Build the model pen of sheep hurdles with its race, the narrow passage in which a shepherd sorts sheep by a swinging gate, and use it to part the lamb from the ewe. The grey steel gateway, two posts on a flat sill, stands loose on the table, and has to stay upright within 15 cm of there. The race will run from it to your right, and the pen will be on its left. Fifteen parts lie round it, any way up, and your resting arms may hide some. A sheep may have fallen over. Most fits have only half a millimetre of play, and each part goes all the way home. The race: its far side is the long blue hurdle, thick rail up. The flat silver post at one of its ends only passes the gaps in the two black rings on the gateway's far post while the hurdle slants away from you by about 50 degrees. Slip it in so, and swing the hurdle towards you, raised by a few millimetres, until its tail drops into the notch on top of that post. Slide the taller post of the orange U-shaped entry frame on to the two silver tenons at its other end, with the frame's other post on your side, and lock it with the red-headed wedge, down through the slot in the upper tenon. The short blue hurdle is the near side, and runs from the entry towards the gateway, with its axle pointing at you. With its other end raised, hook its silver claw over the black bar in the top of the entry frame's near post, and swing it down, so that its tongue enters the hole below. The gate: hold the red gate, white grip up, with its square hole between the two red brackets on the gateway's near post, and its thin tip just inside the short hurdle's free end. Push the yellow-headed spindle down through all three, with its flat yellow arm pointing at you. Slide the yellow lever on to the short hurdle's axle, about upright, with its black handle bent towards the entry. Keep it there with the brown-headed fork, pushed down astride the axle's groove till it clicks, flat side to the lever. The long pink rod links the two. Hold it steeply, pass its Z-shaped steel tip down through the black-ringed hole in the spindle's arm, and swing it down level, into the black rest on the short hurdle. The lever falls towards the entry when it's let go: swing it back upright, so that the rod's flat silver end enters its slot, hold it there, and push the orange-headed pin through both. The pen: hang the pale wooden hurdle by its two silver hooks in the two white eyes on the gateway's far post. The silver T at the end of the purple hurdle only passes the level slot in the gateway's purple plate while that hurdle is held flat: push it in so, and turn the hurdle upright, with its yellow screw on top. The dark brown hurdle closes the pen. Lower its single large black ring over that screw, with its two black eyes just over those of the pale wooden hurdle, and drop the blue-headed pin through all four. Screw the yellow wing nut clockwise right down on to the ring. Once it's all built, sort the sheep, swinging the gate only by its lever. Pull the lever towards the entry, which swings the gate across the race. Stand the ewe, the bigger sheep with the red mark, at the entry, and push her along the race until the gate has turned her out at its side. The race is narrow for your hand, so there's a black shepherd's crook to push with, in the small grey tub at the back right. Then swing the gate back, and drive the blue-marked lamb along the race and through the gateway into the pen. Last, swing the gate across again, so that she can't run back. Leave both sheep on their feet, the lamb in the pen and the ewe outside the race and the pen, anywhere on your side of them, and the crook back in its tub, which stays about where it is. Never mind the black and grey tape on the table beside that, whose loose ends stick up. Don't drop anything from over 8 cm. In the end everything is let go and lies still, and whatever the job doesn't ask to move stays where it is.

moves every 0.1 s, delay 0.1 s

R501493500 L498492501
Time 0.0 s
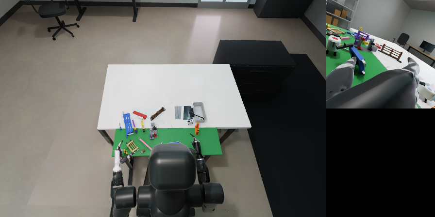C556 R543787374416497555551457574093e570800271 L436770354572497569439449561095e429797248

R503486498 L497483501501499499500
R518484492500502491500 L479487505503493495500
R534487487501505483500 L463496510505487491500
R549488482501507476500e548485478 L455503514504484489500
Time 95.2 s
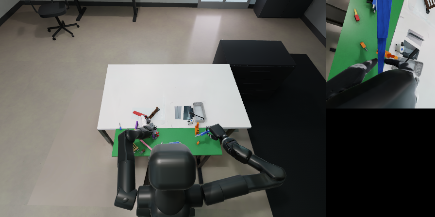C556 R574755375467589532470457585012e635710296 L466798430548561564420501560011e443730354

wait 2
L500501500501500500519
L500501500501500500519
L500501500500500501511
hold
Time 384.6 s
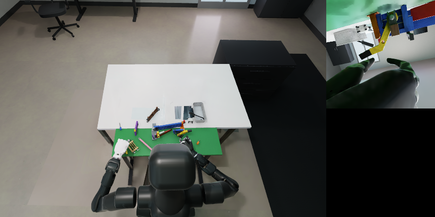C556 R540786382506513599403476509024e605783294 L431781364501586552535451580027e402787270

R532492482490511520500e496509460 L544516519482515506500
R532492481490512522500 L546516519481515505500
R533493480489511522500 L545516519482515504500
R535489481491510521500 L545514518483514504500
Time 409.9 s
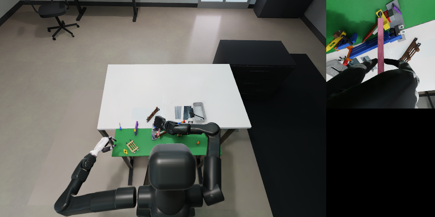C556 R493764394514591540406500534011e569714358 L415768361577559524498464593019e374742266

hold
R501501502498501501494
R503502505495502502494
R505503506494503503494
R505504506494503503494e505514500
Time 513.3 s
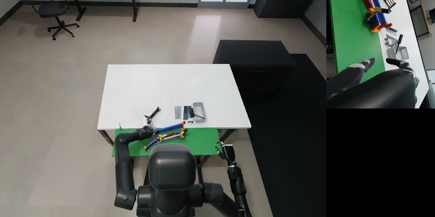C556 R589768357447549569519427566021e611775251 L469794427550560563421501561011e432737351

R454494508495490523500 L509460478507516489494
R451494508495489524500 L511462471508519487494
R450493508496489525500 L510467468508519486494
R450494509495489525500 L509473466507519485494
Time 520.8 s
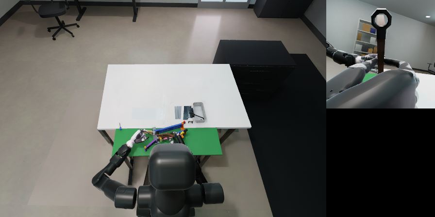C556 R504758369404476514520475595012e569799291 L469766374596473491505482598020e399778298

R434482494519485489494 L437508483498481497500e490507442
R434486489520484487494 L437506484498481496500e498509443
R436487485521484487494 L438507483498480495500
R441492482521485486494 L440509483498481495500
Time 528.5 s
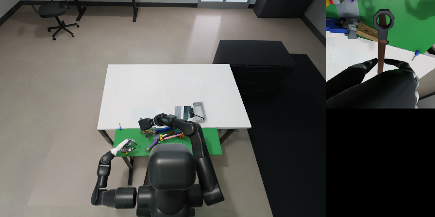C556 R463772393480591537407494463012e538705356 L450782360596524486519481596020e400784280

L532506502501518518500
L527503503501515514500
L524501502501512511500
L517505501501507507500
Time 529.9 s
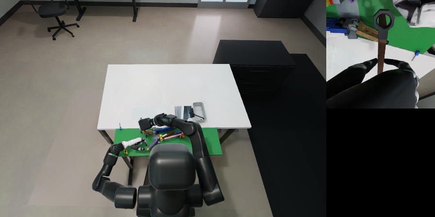C556 R463772393480591537407494463012e538705356 L465788360579548462548491588020e400780296

hold
L501503500
L503505499
L503505499
L504506498
L504506498
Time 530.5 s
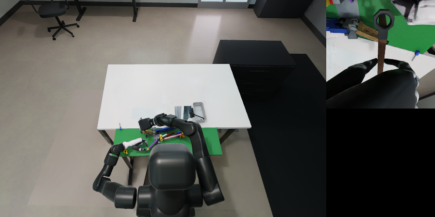C556 R463772393480591537407494463012e538705356 L466789360579548462548491587020e401781296

L504505498
L504505498
L504506499
L504505498
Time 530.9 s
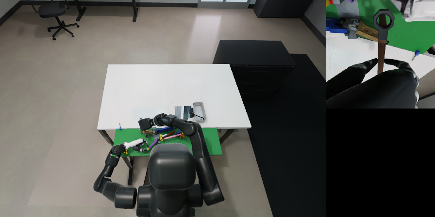C556 R463772393480591537407494463012e538705356 L468791359579548462548491587020e402782295

L504505498
L504506498
L504505498
L502503499499500499477
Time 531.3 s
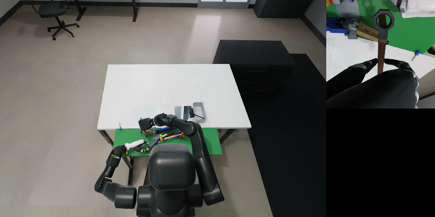C556 R463772393480591537407494463012e538705356 L469793358579548462548491587020e403783295

L500501500500499499477
L500500500500500500492
L500500500500500500492
L499500500500500500492
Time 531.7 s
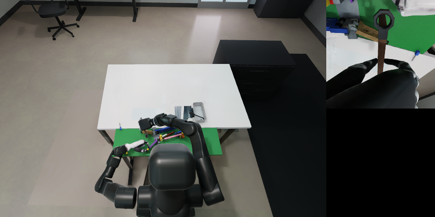C556 R463772393480591537407494463012e538705356 L470794358579548462548491588013e403784294

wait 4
L499499501498500498492
L498498502496501496492
L498499502496502496492
L498499502496502496492
L499499502496501496492
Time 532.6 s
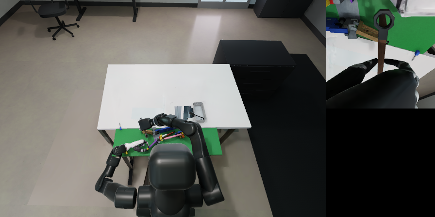C556 R463772393480591537407494463012e538705356 L469793359581543460548492587013e404784295

L499499503495501496493
L498499503495501496493
L498499503496501496493
L498499502496502496493
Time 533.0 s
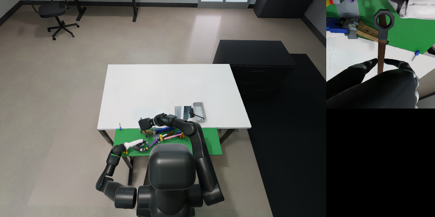C556 R463772393480591537407494463012e538705356 L468793360583535456549495587013e405784297

L498500502495502496493
L499500503495501496493
L499500503496501496493
L499500503496502496493e497495507
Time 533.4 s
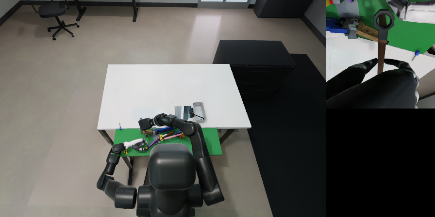C556 R463772393480591537407494463012e538705356 L467793360584528453550497587013e405784298

L499500502495502496493e496494507
L498501502496502497493
L498501503496501497493
L499500502497501498493
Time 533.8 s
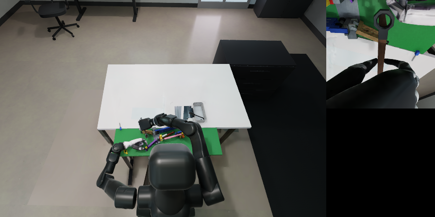C556 R463772393480591537407494463012e538705356 L467793361584520450551499586013e405782301

hold
hold
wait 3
L499500501498500499493
L499500501498500498493
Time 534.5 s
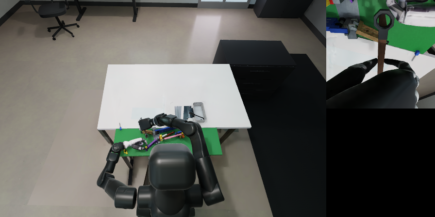C556 R463772393480591537407494463012e538705356 L466793362584517449552500585013e405782302

L499500501498500498493
hold
Le496496501
Le495496500
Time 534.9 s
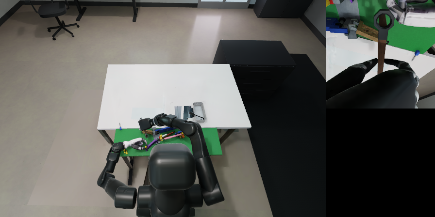C556 R463772393480591537407494463012e538705356 L466793362584514448552501585013e406782302

hold
hold
hold
L500500500500500500519
L500500500500500500519
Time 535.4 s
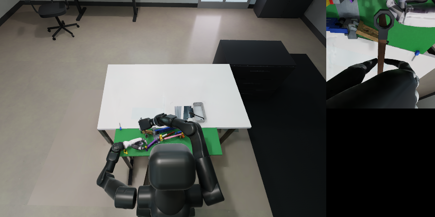C556 R463772393480591537407494463012e538705356 L466793362584513448552501585013e405782302

L500500500500500500511
hold
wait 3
L494494503
L489489507499500499500
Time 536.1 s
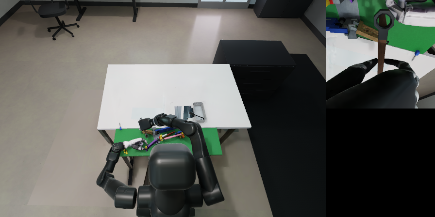C556 R463772393480591537407494463012e538705356 L466793362584514448552501585020e405781303

L486486509
L485485510
L490490507
L495496504e494493503
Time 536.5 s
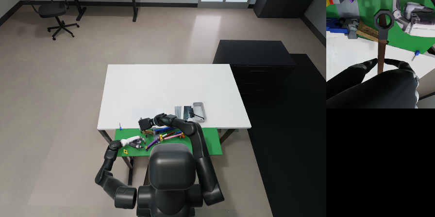C556 R463772393480591537407494463012e538705356 L462789364584513448553501585020e403779305

L499499500e495495501
hold
hold
hold
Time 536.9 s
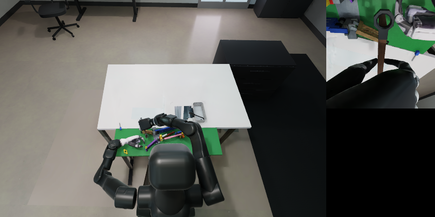C556 R463772393480591537407494463012e538705356 L461788365584513448552502585020e401777305

hold
L494496500503495499500
L487492499505490499500
L477491496506485498500
L470493494506482498500
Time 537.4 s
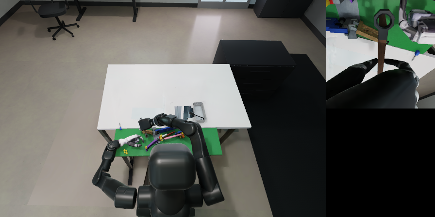C556 R463772393480591537407494463012e538705356 L458785366589514456545496589020e399777301

L464493492507478498500
L461492490508475498500
L459492489509475497500
L460493488508475497500e504511447
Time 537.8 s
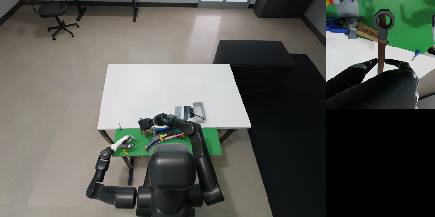C556 R463772393480591537407494463012e538705356 L445779366598514488514482597020e395778284

L461493490508474497500e512514451
L462491490509474496500
L465493490508476496500
L466492491508477496500
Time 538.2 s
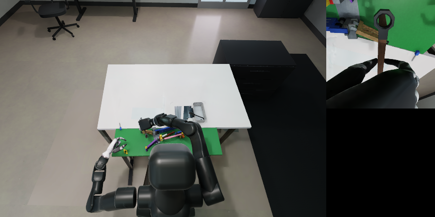C556 R463772393480591537407494463012e538705356 L429773364597509525480468592020e398782268

L473494493506481497500e524517477
L478496494505484497500e525517484
L483496496504487497500
L485496496504489498500
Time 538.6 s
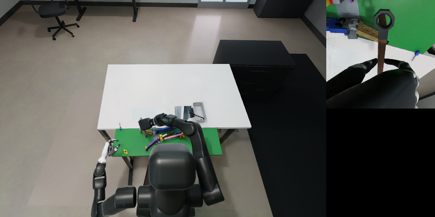C556 R463772393480591537407494463012e538705356 L419769362588502548457460581020e405787260

L491499497502494499500
L497501498e508505498
Le506504500
hold
